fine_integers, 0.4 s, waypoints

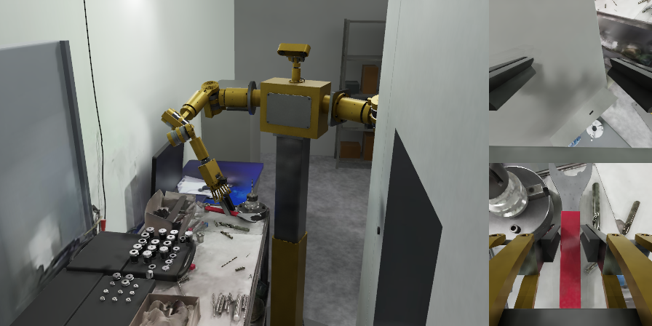R 525 -50 53, -3 48 -88, 100 7 0, 29. L 201 544 423, 76 -2 -64, -37 -84 -40, 91. Camera 1944 778 865, -83 -44 -34, -47 88 0
52518,-4985,5269,-18695,-20046,-4783,2861,20117,54365,42276,-25507,7750,-11976,9100

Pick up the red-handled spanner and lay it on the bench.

52357,-5005,2784,-18768,-19981,-4715,0,20118,54351,42292,-25496,7758,-11975,9100
